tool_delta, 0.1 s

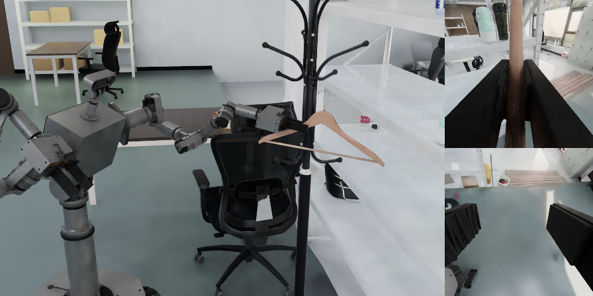R -383 520 1117, 67 68 -30, -19 -24 -95, 72. L 296 496 1575, 92 17 -36, -37 4 -93, 11. Base. Camera 1739, 0 34 94, 100 0 0

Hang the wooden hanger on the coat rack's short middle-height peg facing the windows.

R500500500500500500500 L536474500509504498489 B500500500
